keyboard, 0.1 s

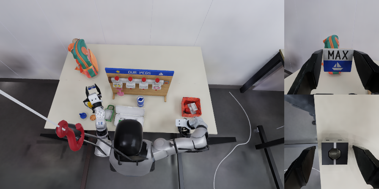R 273 1050 284, -35 94 3, 7 0 100, 60. L -297 811 466, -37 -23 90, 92 0 38, 47. Camera 1069, 1 89 46, 100 -1 0

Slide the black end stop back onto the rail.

R> x40 L> x45
